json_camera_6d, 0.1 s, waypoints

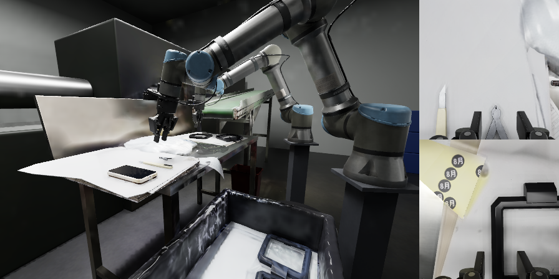R -88 -98 1274, -12 97 23, 36 -18 92, 36. L -195 -3 712, -27 91 31, 47 -16 87, 39. Camera 238, 0 -98 -18
{"right": {"position": [-0.088, -0.098, 1.274], "rotation": [-0.924, -0.194, 0.329, 0.363, -0.176, 0.915], "gripper": 0.036}, "left": {"position": [-0.195, -0.003, 0.712], "rotation": [-0.840, -0.380, 0.387, 0.472, -0.160, 0.867], "gripper": 0.039}}

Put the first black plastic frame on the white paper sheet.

{"right": {"position": [-0.089, -0.100, 1.274], "rotation": [-0.919, -0.198, 0.341, 0.375, -0.175, 0.910], "gripper": 0.036}, "left": {"position": [-0.194, -0.004, 0.712], "rotation": [-0.839, -0.383, 0.386, 0.472, -0.159, 0.867], "gripper": 0.038}}
